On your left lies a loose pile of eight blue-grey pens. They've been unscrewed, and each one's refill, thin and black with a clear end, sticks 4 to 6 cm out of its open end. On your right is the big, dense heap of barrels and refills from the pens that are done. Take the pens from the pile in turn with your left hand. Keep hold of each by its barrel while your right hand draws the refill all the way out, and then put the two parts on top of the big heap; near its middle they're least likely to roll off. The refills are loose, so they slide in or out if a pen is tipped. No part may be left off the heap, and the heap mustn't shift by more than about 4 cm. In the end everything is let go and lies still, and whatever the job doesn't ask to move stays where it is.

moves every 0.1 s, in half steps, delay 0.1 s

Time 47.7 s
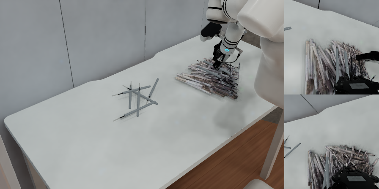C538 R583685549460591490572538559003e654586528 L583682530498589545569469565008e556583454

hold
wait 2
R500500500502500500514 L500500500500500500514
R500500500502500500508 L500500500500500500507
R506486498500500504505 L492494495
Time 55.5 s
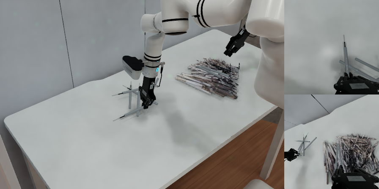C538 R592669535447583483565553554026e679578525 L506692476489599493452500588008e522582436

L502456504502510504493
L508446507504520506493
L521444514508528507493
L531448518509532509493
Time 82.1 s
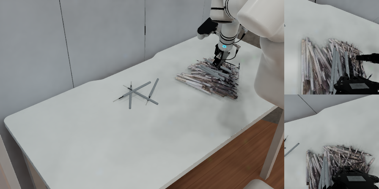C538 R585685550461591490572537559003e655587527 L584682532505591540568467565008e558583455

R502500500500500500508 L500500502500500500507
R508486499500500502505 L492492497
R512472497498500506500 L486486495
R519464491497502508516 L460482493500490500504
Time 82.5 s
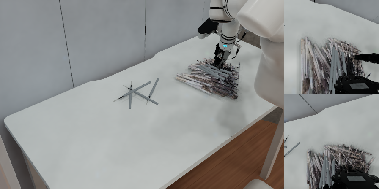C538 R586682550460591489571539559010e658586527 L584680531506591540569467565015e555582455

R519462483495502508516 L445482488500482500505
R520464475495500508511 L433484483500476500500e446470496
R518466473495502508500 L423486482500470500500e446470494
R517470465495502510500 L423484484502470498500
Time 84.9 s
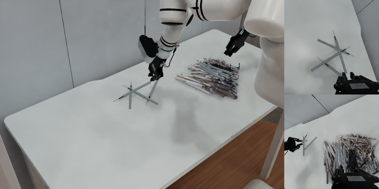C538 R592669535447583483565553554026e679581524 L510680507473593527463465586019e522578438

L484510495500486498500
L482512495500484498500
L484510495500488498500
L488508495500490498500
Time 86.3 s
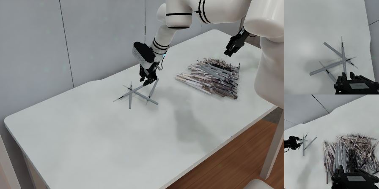C538 R592669535447583483565553554026e679581524 L503684505471593521446466577019e526582441

L496510498
L496512498
L494514500
L496510498
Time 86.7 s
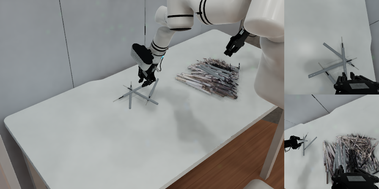C538 R592669535447583483565553554026e679581524 L501686505471593521446466577019e528583441

L500510500500498498500
L496512500
L498512500
L500512502
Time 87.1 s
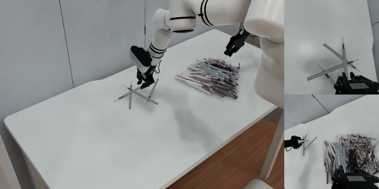C538 R592669535447583483565553554026e679581524 L501688505471593521445466576019e529585441

L498512504502500498500
L500510504
L498510500
L498512500
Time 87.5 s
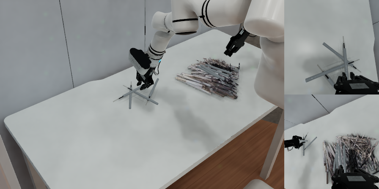C538 R592669535447583483565553554026e679581524 L500690506472593522445466576019e531586442

L500508500500500498481
L504504502500500498481
L500502502500500500491
L502500500500500500493
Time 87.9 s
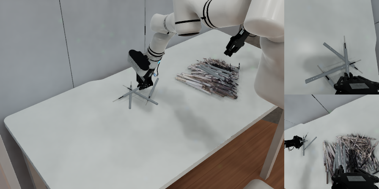C538 R592669535447583483565553554026e679581524 L500692506472594522444466576008e532587442

L504500500500500500493
L500500500500500500493
L496500498
hold
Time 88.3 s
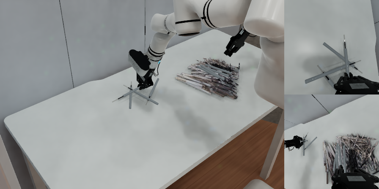C538 R592669535447583483565553554026e679581524 L500692506472594522444466576008e532587442

hold
L500488500
L500474500
L504458498500512502493
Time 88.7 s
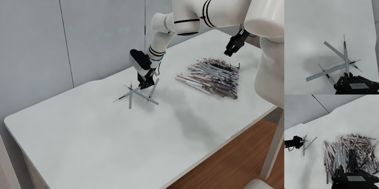C538 R592669535447583483565553554026e679581524 L502690506473594522444466576008e529585441

L510448497500520504493
L522448496500528506493
L534452494501534508493
R494500496 L550464496502536506493
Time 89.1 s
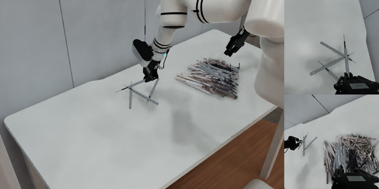C538 R592669535447583483565553554026e679581524 L509680506476593528461465585008e521578437

R487500491500502500500 L553474494502536506493
R479500486 L559480494502536506493
R473500484502502502500 L563484494502536506493
R467500482 L564488497502536504493
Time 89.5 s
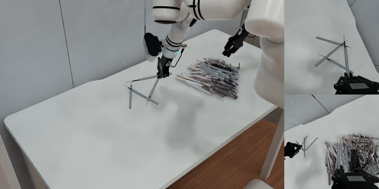C538 R589669533446583484567553552026e678581525 L522676505481592534486463592008e518574434

R467500480 L566490499502536504493
R463498479502500502500 L566492499504536504493
R463498479 L568492499504538504493
R466498477502500500500 L568494499502538504493
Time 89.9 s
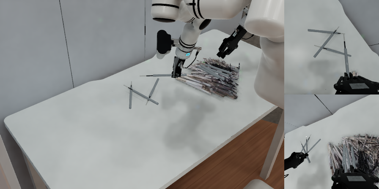C538 R582669529445583486567553551026e675581526 L537675504488591540512462592008e517574434

R463498479504502500500 L568496499502536504493e506514502
R463498479 L574498499504536504493e508520503
R463498479502498502500 L575502493502536502493
R463498479502500502500 L575502493500538504493
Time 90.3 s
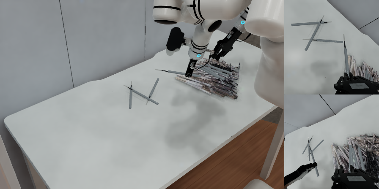C538 R575668526445583488568553550026e671581527 L551674503497590543537461584008e519575435

R466498477 L574498497502536504493
R477498484 L550498500502522502493e508516503
R481500489502500500500 L540500499502520500493e506518498
R481502489 L538504495500520502493
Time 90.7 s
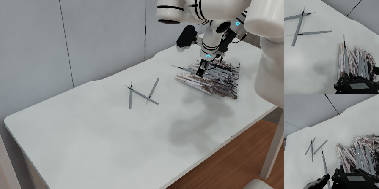C538 R571668523444582489568553550026e667582528 L561674503503590544552461576008e521576437

R479498484502500502500 L544502495500520500493
R485498489 L532500498500516500493
R489502491 L524500498500516502493
R487502491 L524500500502516502493e504512498
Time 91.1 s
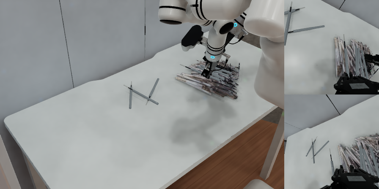C538 R567668521444582490569553549026e665582528 L568674502508590543563462568008e522577438

R486502493 L522500500502516502493e502516494
R490502495 L518504495500512500493
R492502495 L516502497500510500493
R490502493502502500500 L516500499500514502493
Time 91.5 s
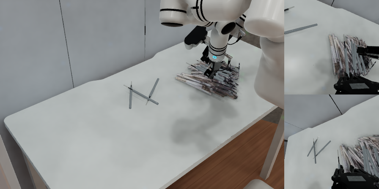C538 R565668520443582490569553549026e663583528 L572674502511589543570462561008e523578438

R488502493 L516500499500518502493
R489500491 L514498501500514500493e500504498
R494500496 Le498510494
hold
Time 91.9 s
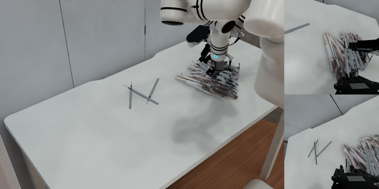C538 R563667519443582491569554549026e661583528 L574674502514590542575463554008e523578439

hold
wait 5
R491510511
R480518523502502500500
R472524522504504502500
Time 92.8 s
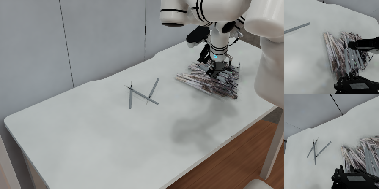C538 R562670522444582492569552549026e660585528 L574674502514590542575463554008e523578438

R469528518504504504500
R475526510504502504489
R482520503502502502489 Le498512494
R490510497500500502478 Le499512492
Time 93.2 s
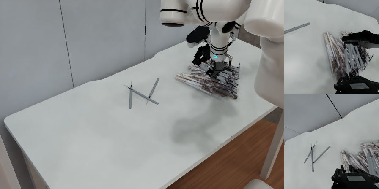C538 R557675524442581495569553549017e656588527 L574674502514590542575463554008e523579438

R494504498500500502484
R498500500500500500494
hold
R493500512
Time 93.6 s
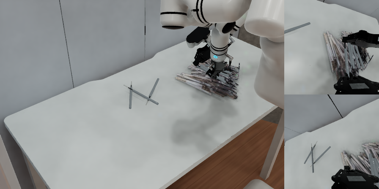C538 R556675524441581495569553550003e654589526 L574675502514590542575463554008e523580438

R484500523
R475500534
R473500540
R471500542
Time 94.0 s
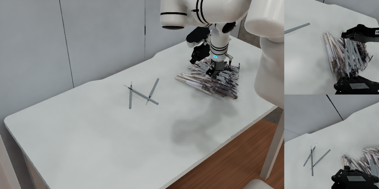C538 R552675530441581495569553550003e650589526 L574674502514590542575462554008e523580438

R469500542
R469500538
R471500536
R476498530
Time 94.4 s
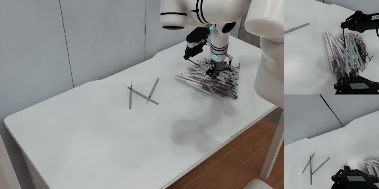C538 R547675539442581496569552550003e643590525 L574674502514590542575463554008e523580438

R478498524
R490500523 L500500506
R504500524498498496498 L501500510500498502493
R528500526499498492498 L502500522500496502493
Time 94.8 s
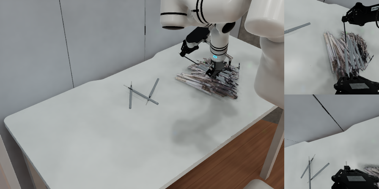C538 R545676544442582495569552551003e638590523 L574675502514590541575463555008e523580438

R540498525498498494498 L506500529500496502493
R557500522500496494498 L506502532500496502493
R567504521501496492498 L508502533500496502493
R567506513501494492498 L508504535500496502493
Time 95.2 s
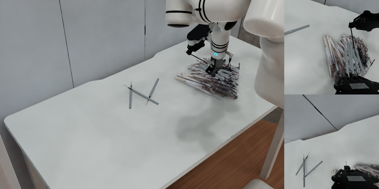C538 R556676548447585493570548553003e641588525 L574675509511590541573465558008e528580442

R568508509501496492498 L510504535498496502493
R568510503501496492498 L509506537498496502493
R568512501501496490498 L509506537500496502493
R542508501500498494498 L509502521
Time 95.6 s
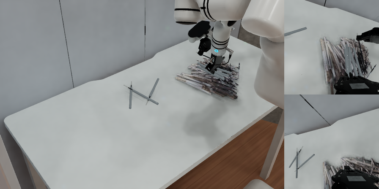C538 R569678549453588492571544555003e649587526 L574677516507591540571467562008e533581446

R534508498500498496498 L509504517500498500493
R536510495500496496498 L505506520
R540512497500498494498 L507506521500498502493
R526508500 L507504513
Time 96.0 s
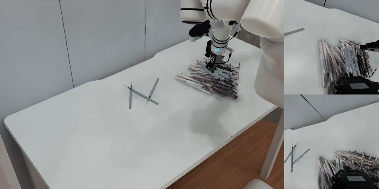C538 R576680548456589491571541556003e653587527 L575678519506591540570468563008e537581449

R518508499500498498498 L507506511
R518510497500496496498 L503506512500498500493
R516510497 L503506512
R514508499500498496498 L505506510500498500493
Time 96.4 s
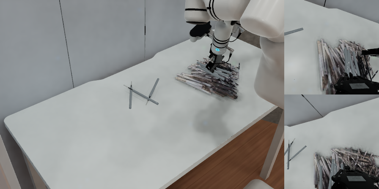C538 R579682547458590490571540558003e655587527 L575680521505592540570468564008e540582450

R514508499 L503504508
R510510499500498496498 L506506506
R508514499 L504510506500498502493e517494511
R504510498500498496498 L504510506e517492511
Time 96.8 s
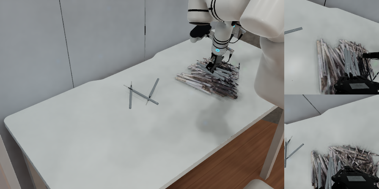C538 R581684547460591490572538558003e655588527 L575682521504592539569469566008e542583451

R500504500 L506500506
R498500502
hold
hold
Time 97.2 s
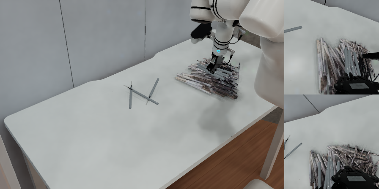C538 R581685547461592490572537559003e654588527 L576682522504592539569469566008e544582452

hold
R498500498500500502514 L500500502500500500514
R498500500500500502508 L500500502500500500507
R506486498500500502505 L492492497
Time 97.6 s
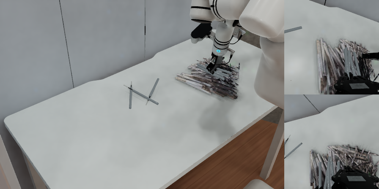C538 R581685547461591490572537559008e654588527 L576682522503592539569469566013e544582452

R512472497498500504500 L486484495
R520466495497500508516 L463482489498498502505
R527466492495502508516 L451482484498496504505
R529466482495502508511 L437486477496496506500
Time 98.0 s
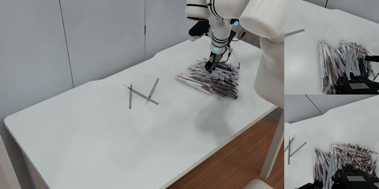C538 R584679545457589487570542558024e661586527 L572679520503592539569470566019e539579450

R528466478495502508500 L430488475496498506500
R528470474495502508500 L426492473494496506500
R528474476497502508500 L426496473494496506500
R526478474495502510500 L428498473494496506500
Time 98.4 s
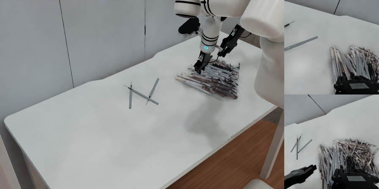C538 R588672539452586485567548556026e672583526 L559677515499594535570475567019e531576447

R524480474495502510500 L428500471496496506500
R519486481496502506500 L430502471496496506500
R513490487498502504500 L430502471494496506500
R506494494 L430504471494496506500
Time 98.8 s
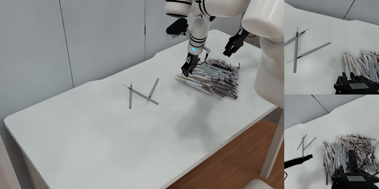C538 R592669535447583483566552554026e679582524 L545677509495595532569481569019e525574442

R502498496 L428506471494496506500
L430508471494496506500
L430508471496494506500
L430512469496496506500
